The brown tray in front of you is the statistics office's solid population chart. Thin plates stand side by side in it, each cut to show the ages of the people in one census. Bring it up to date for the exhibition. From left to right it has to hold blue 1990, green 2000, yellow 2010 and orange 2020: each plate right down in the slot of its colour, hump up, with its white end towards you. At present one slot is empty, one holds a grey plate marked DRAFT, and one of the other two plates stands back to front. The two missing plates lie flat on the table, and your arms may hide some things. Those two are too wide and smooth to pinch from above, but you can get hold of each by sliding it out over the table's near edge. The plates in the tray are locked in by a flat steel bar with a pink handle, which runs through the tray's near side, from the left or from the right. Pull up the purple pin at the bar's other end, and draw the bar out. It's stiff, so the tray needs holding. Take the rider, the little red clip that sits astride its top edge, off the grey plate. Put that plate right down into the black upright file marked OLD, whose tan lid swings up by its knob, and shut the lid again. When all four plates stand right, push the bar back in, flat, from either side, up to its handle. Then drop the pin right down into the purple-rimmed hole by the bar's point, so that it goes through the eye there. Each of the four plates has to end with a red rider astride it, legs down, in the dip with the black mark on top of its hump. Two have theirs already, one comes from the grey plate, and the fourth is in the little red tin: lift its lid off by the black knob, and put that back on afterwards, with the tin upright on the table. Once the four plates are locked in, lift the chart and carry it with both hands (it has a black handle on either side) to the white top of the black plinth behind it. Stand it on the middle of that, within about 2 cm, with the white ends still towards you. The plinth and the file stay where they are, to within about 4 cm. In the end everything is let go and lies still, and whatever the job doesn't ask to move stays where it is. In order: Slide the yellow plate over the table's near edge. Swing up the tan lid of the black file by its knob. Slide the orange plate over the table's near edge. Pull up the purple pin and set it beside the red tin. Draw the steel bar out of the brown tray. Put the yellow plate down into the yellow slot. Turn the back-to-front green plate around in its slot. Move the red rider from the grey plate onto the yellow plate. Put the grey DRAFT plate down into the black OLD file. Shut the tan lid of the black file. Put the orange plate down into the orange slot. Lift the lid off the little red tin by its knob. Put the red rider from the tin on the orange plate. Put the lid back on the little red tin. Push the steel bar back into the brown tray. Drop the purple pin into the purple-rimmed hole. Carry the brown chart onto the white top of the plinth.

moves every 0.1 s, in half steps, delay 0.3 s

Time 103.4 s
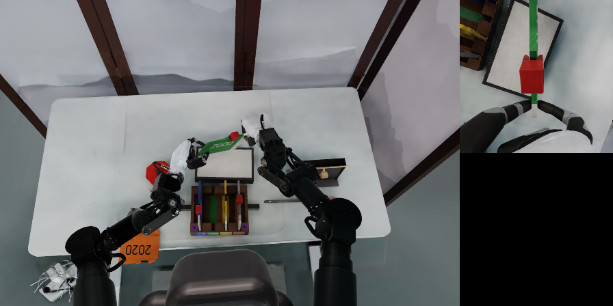C564 R517776398475597503465488593005e569727312 L486777386586534538465486593014e418748298

hold
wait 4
R500498500500502500528
R500498500500502500528
R498500500500500500517
R498500500500498500505
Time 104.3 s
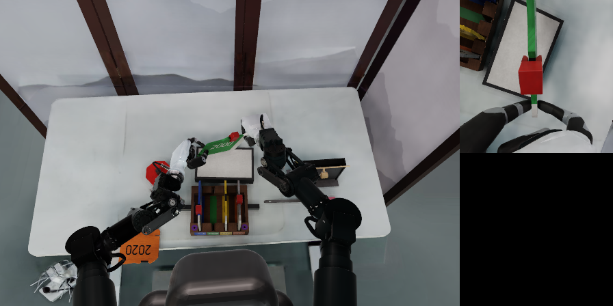C564 R517776398475597503466488593007e569727312 L486777386586533538465486592005e418748298

hold
hold
hold
R502492500
R504484498
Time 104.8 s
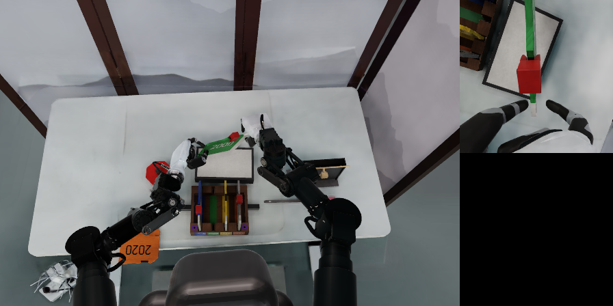C564 R517776398474597503466488593022e569727312 L486777386586534538465486593005e418748298

R506478499 Le503510494
R506480501 Le503510494
R506482503 L502504498
R506484501
R506484501
R506486501
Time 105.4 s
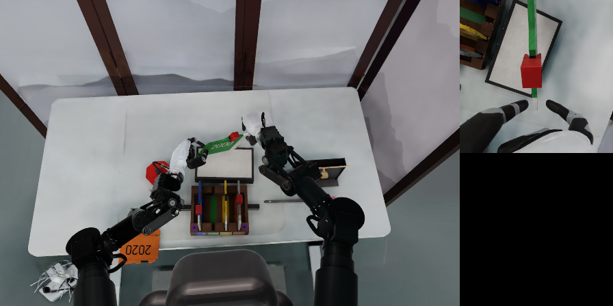C564 R518773398475597503465488593022e570726312 L486777386586534538465486593005e418749297

R504488500
R504490500
R504490500
R504490500
R504490500
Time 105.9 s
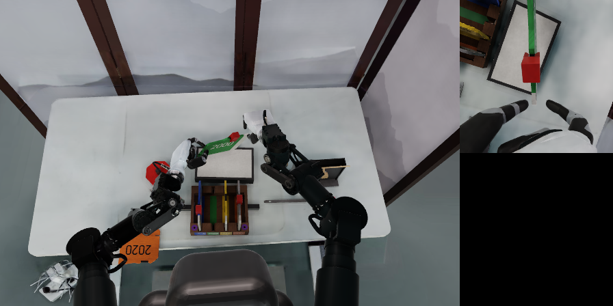C564 R519770398475597503465488593022e571724312 L486777386586533538465486593005e418749297

R504490500
R504490500
R504490500
R504490500
R504490500
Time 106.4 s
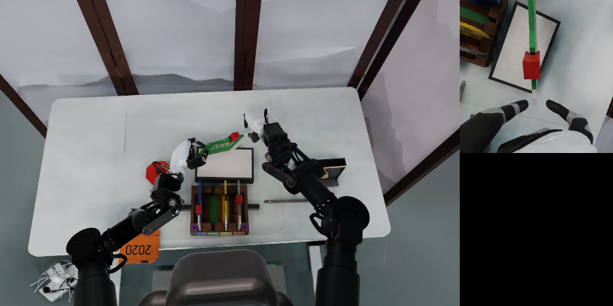C564 R519768398475597503465488593022e572723312 L486777386586533538465486593005e418749297

R502490500e504486502
R502490500e504486502
R504488504 Le503508494
R504494502 Le503508494
L500504498
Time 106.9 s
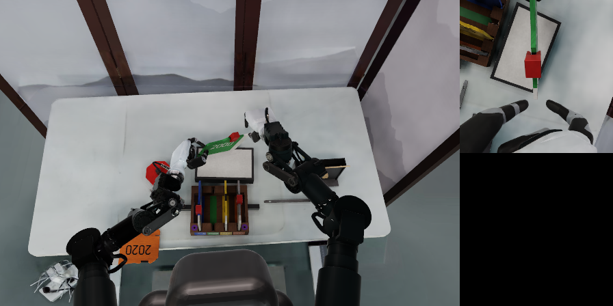C564 R520766397475597503465488593023e573722312 L486777386586533538465486593005e418749297

L500500500
hold
hold
hold
hold
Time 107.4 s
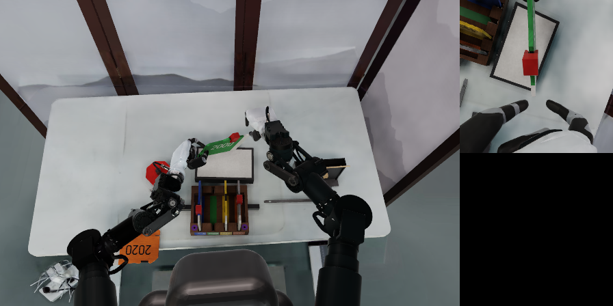C564 R520765398475597503466488593023e573721312 L486777386586534538465486593005e418750296

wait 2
L494486475502516502499
L488468453506532505499
L473460447507536507499
L469462447505536509499
L471462447505536509499
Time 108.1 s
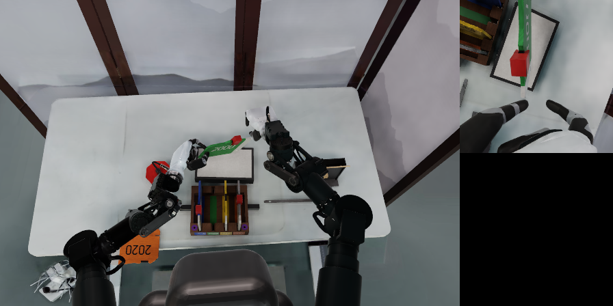C564 R520765398475597503466488593023e573721312 L487775382589534531473485595005e415749295

L470460449507536507499
L473460447507536507499
L473460447505534509499
L475458447505536509499
L476456450507536507499
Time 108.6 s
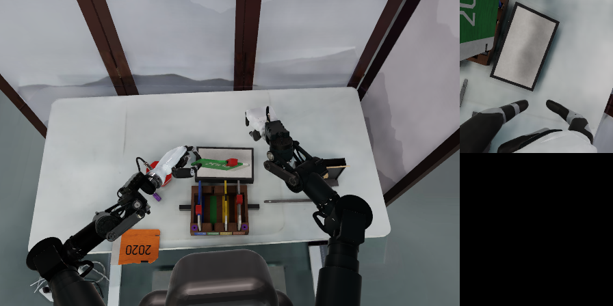C564 R520765398475597503466488593023e573721312 L483765368592538500508479597005e399740289

L476456450507536507499
L476456450507536507499
L476456450507536507499
L476458452507536507499
L486472475504520504499
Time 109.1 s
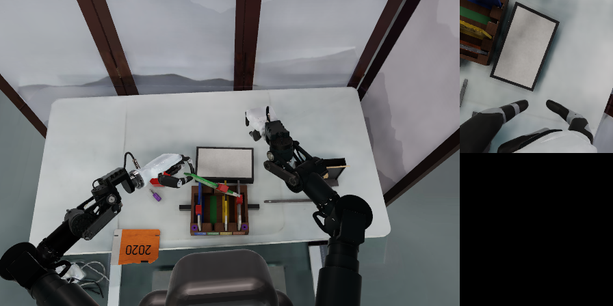C564 R520765398475597503466488593023e573721312 L478756353585544471542476587005e390731284

L492488497
L498496502
hold
hold
L503514490492504499499e504502504
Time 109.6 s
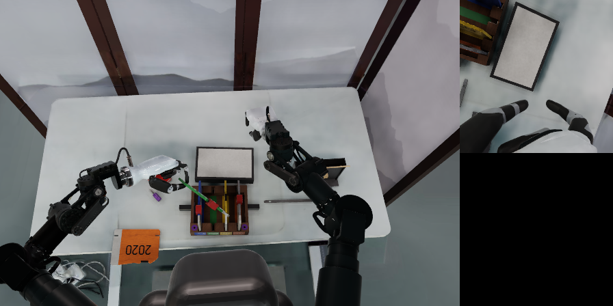C564 R520765398475597503466488593023e573721312 L475749345576548457559476577005e388725284

L511548467470516501499e514504519
L522578440444528501500e531506539
L523574428436532500500e542506550
L518550437442530499500e542504546
L512524461462520499500e531502533
L509504487486508499500e515500515
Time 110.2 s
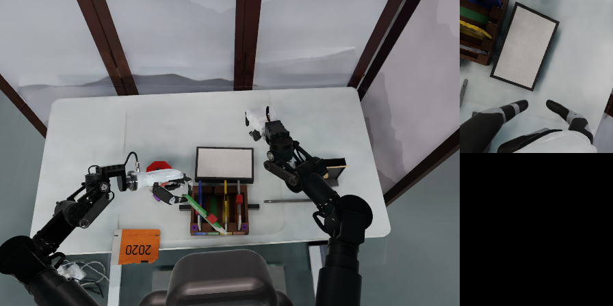C564 R520765398475597503466488593023e573721312 L477761336568533435569498572005e390725288

L504498498
hold
hold
hold
hold
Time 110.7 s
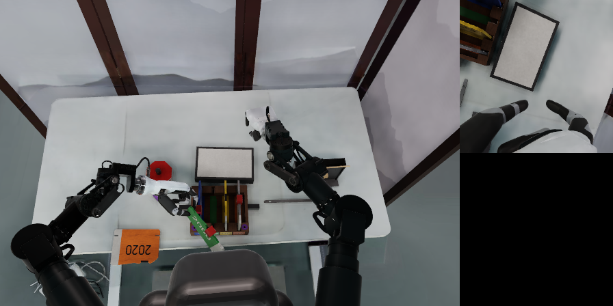C564 R520765398475597503466488593023e573721312 L478766329561517422577513563005e396726294

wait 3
R496498500502498500500e500500500
R484488495506490503500e508500499
R473474488512478503500e519500494
R462464478518468504500e529500491
R453456464524460504500e537498487
R445448443528452505500e546498482
R443446421530444503500e552498479
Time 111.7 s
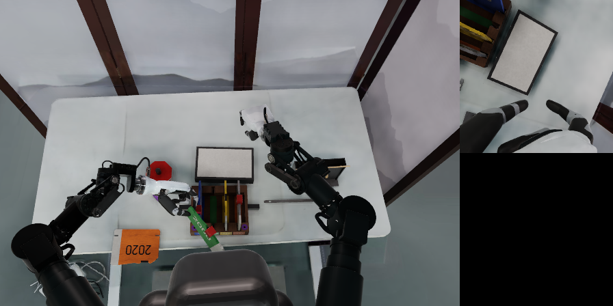C564 R515761396472596506455481587023e576721311 L478766329560517422577513562005e396726294

R445448397532438501500e555496475
R451454373532432497500e557494471
R459462350533428493500e555494467
R473476335533428491500e555494465
R488492324533428487500e554492463
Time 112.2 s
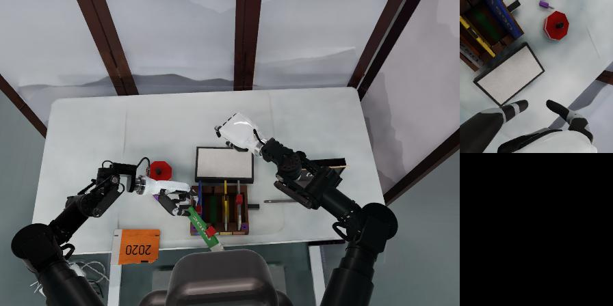C564 R499747376464592516420461546023e587720307 L478766329560517422577513562005e396726294

R506506326532432483500e550490462
R519518333530436483500e544490462
R532526348526442482500e539490463
R538530369524450480500e533492467
R536528397520460484500e524492474
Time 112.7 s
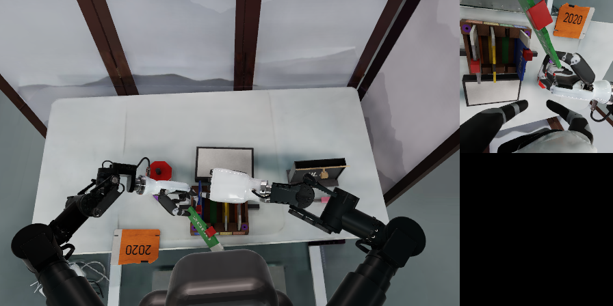C564 R494743332463591519409468475023e599717298 L478766329560517422577513562005e396726294

R529524424513470487500e518494480
R520516458509484493500e511498487
R509506485502494498500e505500492
R502502496
hold
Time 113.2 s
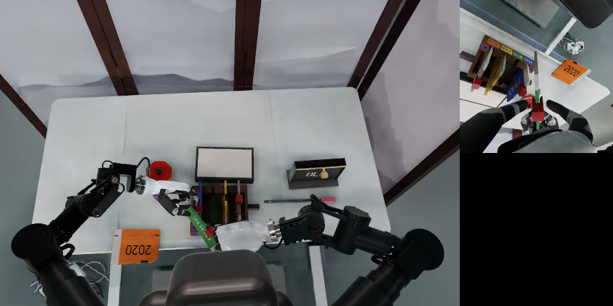C564 R501749304468592522422488439023e606715292 L478766329560517422577513562005e396726294

hold
hold
R496512504500500500507
R493522505500502500507
R490526503500500500505
R490526503e491486511
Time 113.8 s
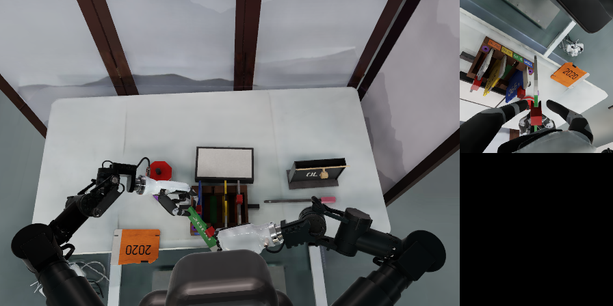C564 R502750303468592522423489437024e606715291 L478766329560517422577513562005e396726294

R488524505e491480513 Le499478506
R487514511 Le499474508
R487520507 L499492506
R488524505500502500500
R492516501e493486509 L498504496
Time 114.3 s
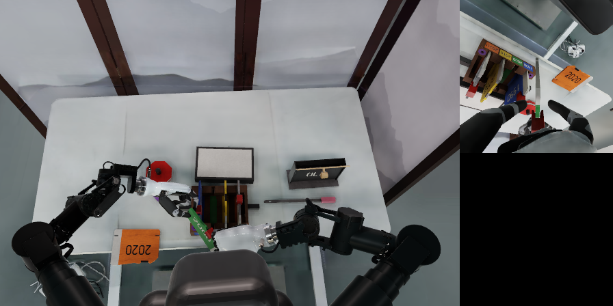C564 R500756304469592522423489437026e604715294 L478766329560516422577513562005e396724294

R496506500500500502483e495480506
R498490504504498502483 Le500486504
R500496502502500500492 Le502486504
hold
hold
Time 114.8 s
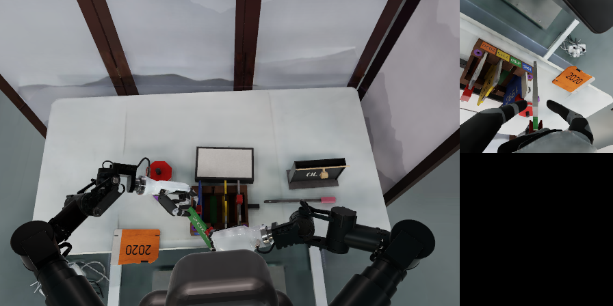C564 R498760305468592522423489438019e603714296 L478766329560517422577513562005e396723295

hold
hold
R500500500500500500488
R500500500500500500488
hold
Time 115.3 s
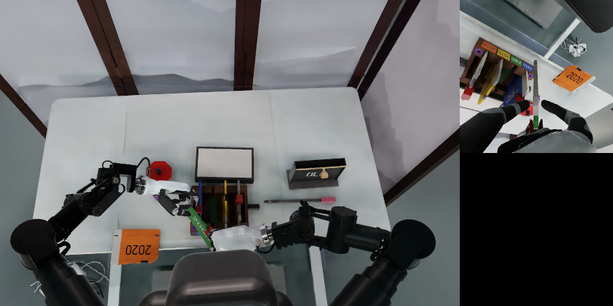C564 R498760305469592523422489438014e603714296 L478766329560517422577513562005e396722295

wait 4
L500500500500500500528
L500500500500500500528
L500500500500500500516
hold
hold
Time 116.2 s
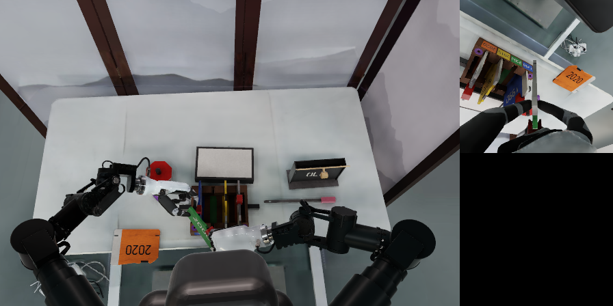C564 R498760305469592523422489438005e603714296 L478766329560517422577513562014e396721295

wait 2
L495500508
L491498513
L488498517
L491498515
Re498480504 L493498513
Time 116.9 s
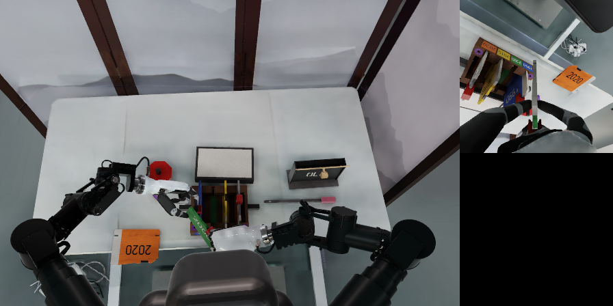C564 R498760305469592523422489438005e603713296 L478766330560517422577512562022e396721295

Re496476504 L493498511e507486509
R498492504 L493498509e507484509
L495494514
R502504498 L497496512
R502504498 L495500508
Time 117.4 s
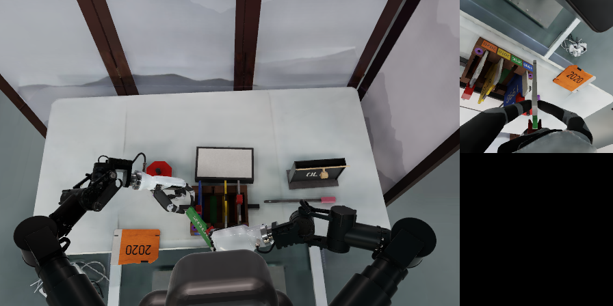C564 R498760305468592523422489438005e602711296 L475765333560516422577513562022e398720297

L495500506
Re496480504 L495500506
Re496478504 L497500508
R498494504 L497500508
L497500506
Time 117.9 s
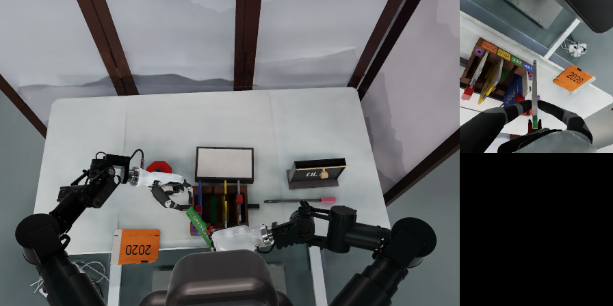C564 R498760305469592523422489438005e602711296 L473764335560517422577512562022e399719298

L495500506
L495500508
L497500508
L497500506
L497500506
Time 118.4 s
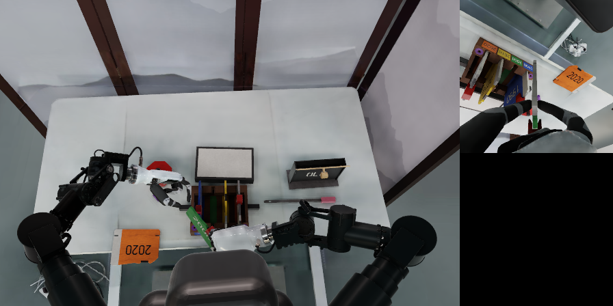C564 R498760305469592523422489438005e602708296 L472764337560517422577512562022e399719298

Re496486502
Re496486502
R498496502
hold
R502504498
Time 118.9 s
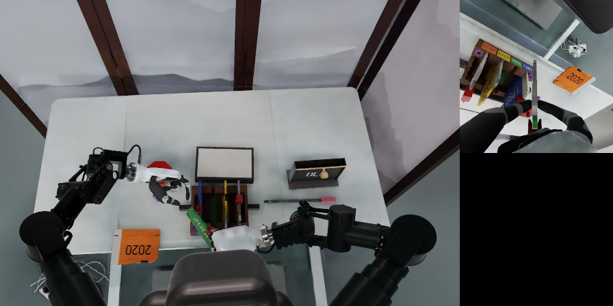C564 R498760305469592523422489438005e601707297 L472764338560517422577512563022e400719299

hold
hold
hold
hold
L489490487501486492509
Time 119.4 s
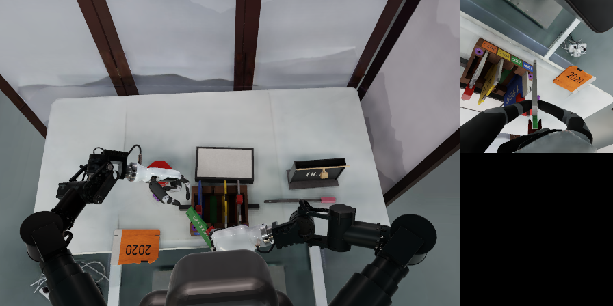C564 R498760305469592523422489438005e601707297 L472764338560517422577513562022e400719298

L478478476502474482509
L463476470502466480506
L462478472502466480500
L463478470500466480500
L465478471500466480500
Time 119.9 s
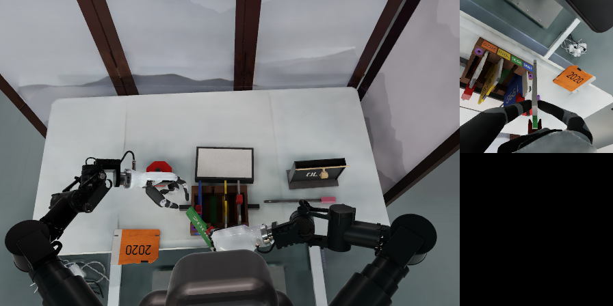C564 R498760305469592523422489438005e601706297 L470760335570512430570505571028e393719292

L476490480499480490500
L487500491498494498500
hold
hold
hold
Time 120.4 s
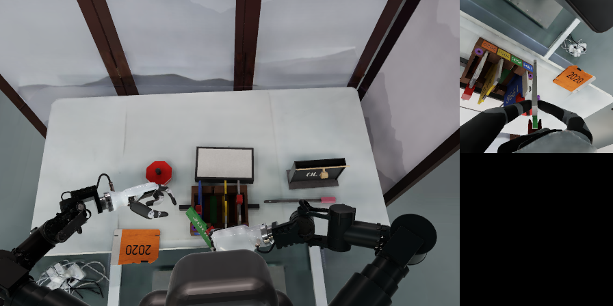C564 R498760305469592523422489438005e601706297 L464756330585502448552496585028e382717276

hold
L500500500498498498500e498500498
L502500496493496493500e499504494
L503500490485492487500e497510490
L503500488478488480500e495516486
L501504488470484473500e494520481
L497508488465480469500e494524477
L493510487459474466500e493526471
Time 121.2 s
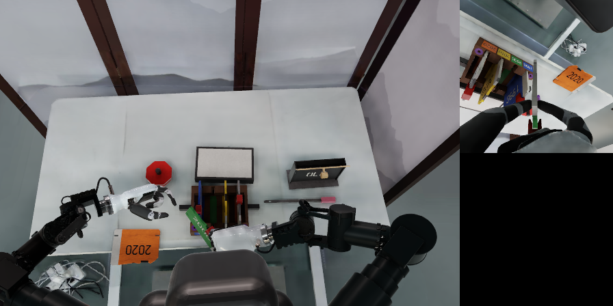C564 R498760305469592523422489438005e601706297 L464755329587492451549498587028e381718274

L485514491453470462500e493528465
L474524494449466461500e493528461
L464536495445462461500e494528457
L454546494441458461500e494526453
L444560493439454462500e495522449
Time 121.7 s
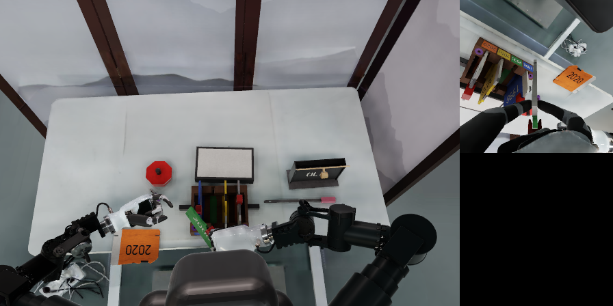C564 R498760305469592523422489438005e601706297 L462756327586452481530517594028e380724268

L437572486437452464500e497518447
L432584476435450466500e497514445
L427594461435450468500e499510444
L426602447436450472500e499506446
L428604433438450476500e501502448
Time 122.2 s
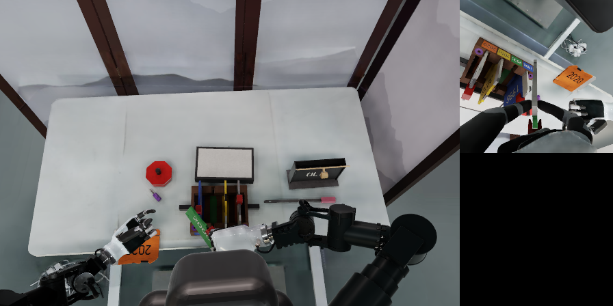C564 R498760305469592523422489438005e601706297 L448769327559432544506558581028e378729256

L433600422440452478500e501498450
L440596412444456481500e502496452
L448586407447460485500e502494458
L458574408453464488500e503492464
L468560415461470490500e503492470
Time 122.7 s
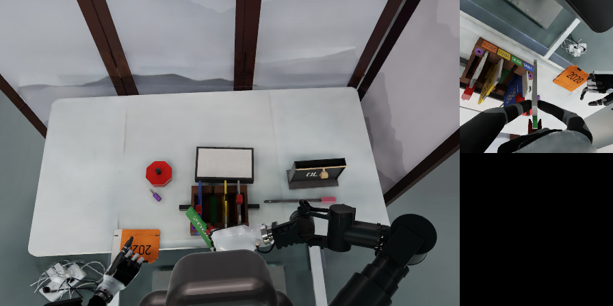C564 R498760305469592523422489438005e601706297 L429793313514461591496592540028e378730243

L477546426467476493500e502492474
L485532442474482494500e502494480
L491518465486488497500e501496490
L497508486494496499500e500500496
L500502496
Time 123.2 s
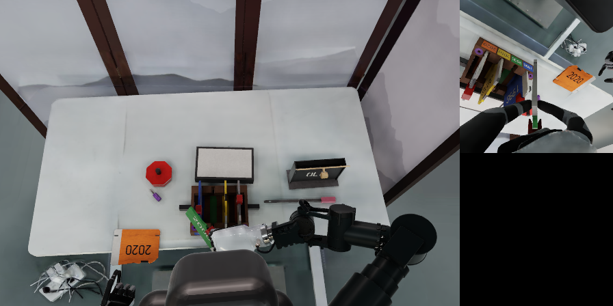C564 R498760305469592523422489438005e601706297 L420808293485496599499600504028e379728236

L502502498
hold
hold
R495496508498504500500e498498502
R485488531494518499500e489494509
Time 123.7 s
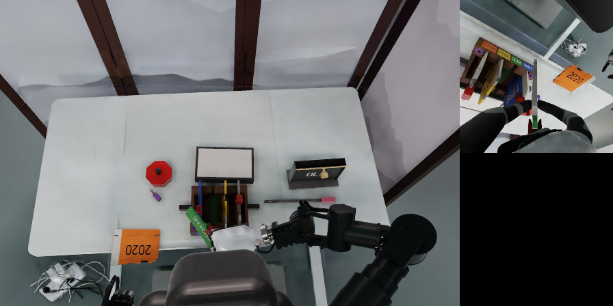C564 R498760305469592523422489438005e601706297 L419810290482500598499600500028e379727235

R474480560492534497500e478486520
R469476577491544493500e467480527
R470474584489548491500e459476530
R475478578487548487500e453472530
R484482567488544483500e453470528
R491486549491536483500e456472522
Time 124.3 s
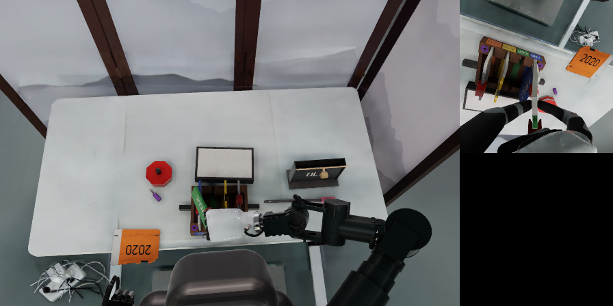C564 R494756318478595523408488463005e597703300 L419810290482500598499600500028e379727235

R495488534495526486500e465478515
R496492518497516490500e477486510
R497496506498506496500e488494505
hold
hold
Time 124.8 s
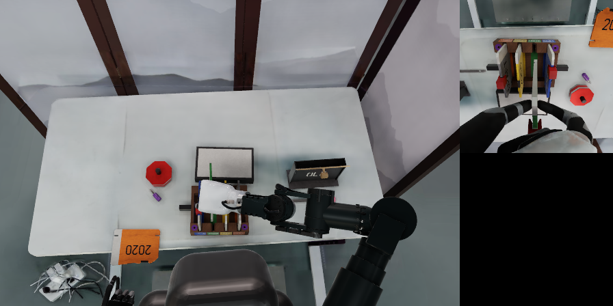C564 R493753332498598517400499497005e588698305 L419810290482500598500600500028e379727235

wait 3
R498516502e498510504
R499556510e495538512
R503602510e495570516
R502628496e493590513
R500622482e493588507
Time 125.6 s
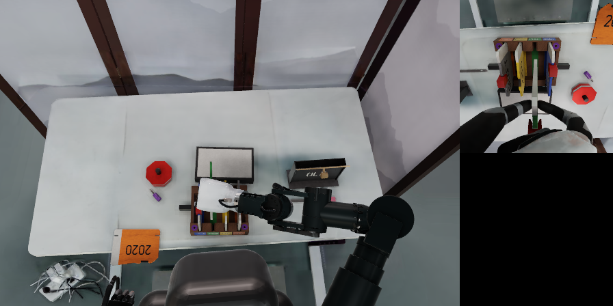C564 R492755333499598518400499498005e586699306 L419810290482500598500600500028e379727235

R498586478e494564503
R497540486e498530500
R498510496
hold
hold
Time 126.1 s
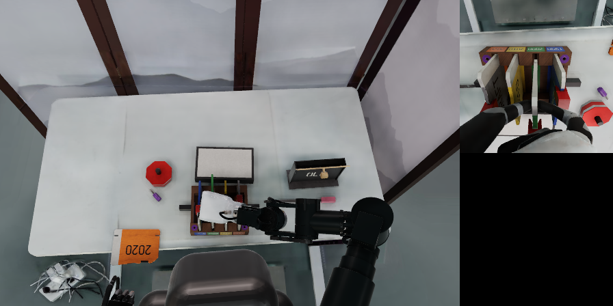C564 R492778333500598517400500498005e585715308 L419810290482500598500600500028e379727235

hold
R500504500
R500508500
R500510500500500498500
R500510500
R500508500500502498500
R500508498
R500510496
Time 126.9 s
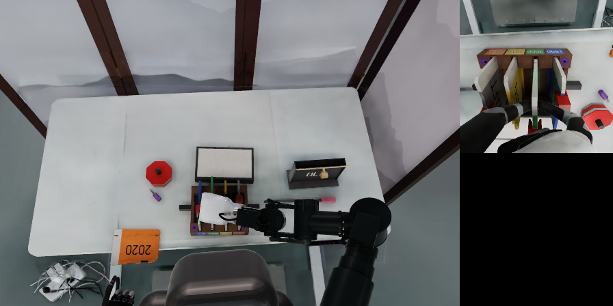C564 R492780332500599517400500498005e585716308 L419810290482500598500600500028e379727235

R500510496
R500510498
R500508500
R500510500
R500510500
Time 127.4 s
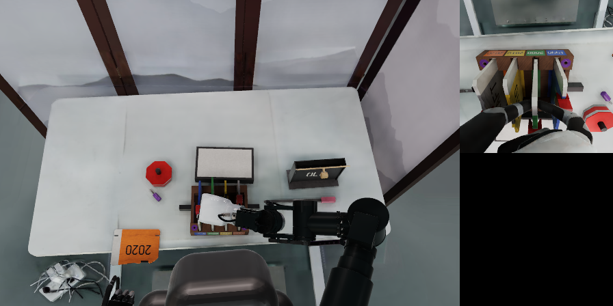C564 R492782332501599517400501499005e584717309 L419810290482500598500600500028e379727235

R500510500
R500508500
R500508498
R500510498
R500510498
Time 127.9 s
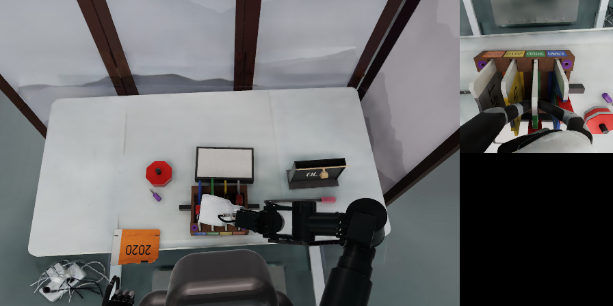C564 R492784333501599517400501499005e584718309 L419810290482500598500600500028e379727235

R500510498
R500510496
R500510496
R500510496
R500512496
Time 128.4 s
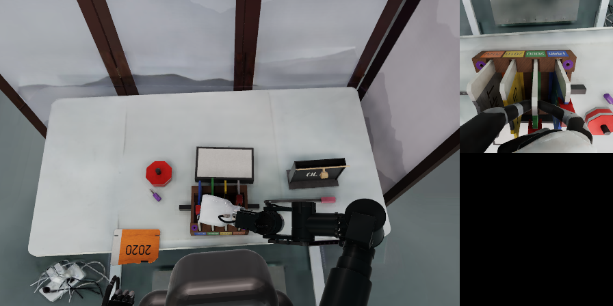C564 R492785333501598518400501500005e583719309 L419810290482500598500600500028e379727235

R498512496
R498512496
R500510496
R500508496
R500510496
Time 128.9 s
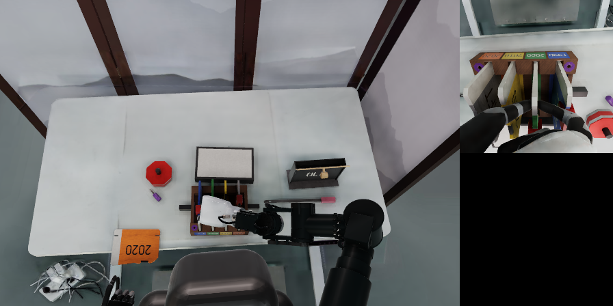C564 R492787333501598517400501500005e583720309 L419810290482500598500600500028e379727235

R500512496
R500512496
R498508496
R498508496
R500510496
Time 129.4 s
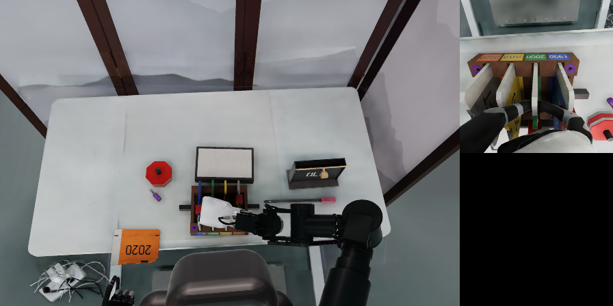C564 R492789333501598517400501500005e583721309 L419810290482500598500600500029e379727235

R500508496
R500508498
R498510498
R498508496
R500508496
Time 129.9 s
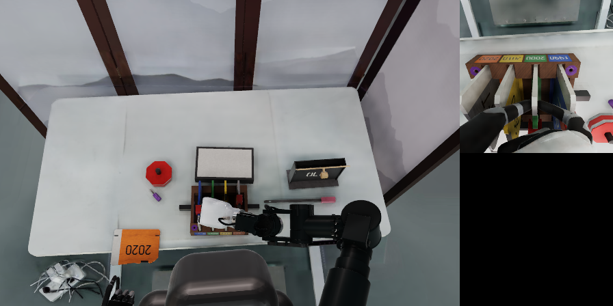C564 R492791333501598517400501500005e583722309 L419810290482500598500600500029e379727235

R500510496
R500500500
hold
hold
hold
